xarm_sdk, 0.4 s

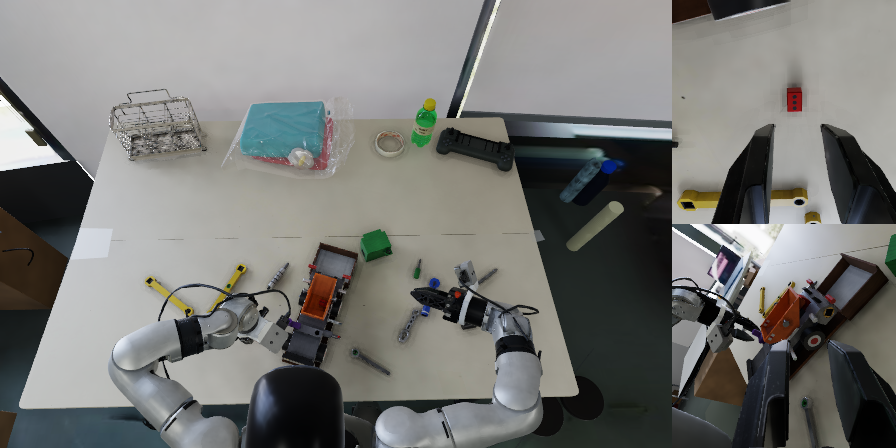R 286 -218 160, 43 86 -26, 48 -46 -74, 22. L 238 132 55, 1 0 -100, -85 53 -1, 29. Camera -5 -37 995, 48 -2 -88, -3 -100 1
right.set_servo_cartesian([285.7, -217.6, 160.0, -109.1, -38.0, -14.4])
right.set_gripper_position(229)
left.set_servo_cartesian([238.1, 131.6, 54.7, -179.7, 0.2, -121.8])
left.set_gripper_position(295)

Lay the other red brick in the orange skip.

right.set_servo_cartesian([285.6, -217.5, 159.9, -109.2, -37.9, -14.4])
right.set_gripper_position(226)
left.set_servo_cartesian([238.5, 131.3, 53.5, -179.6, 0.0, -119.3])
left.set_gripper_position(307)
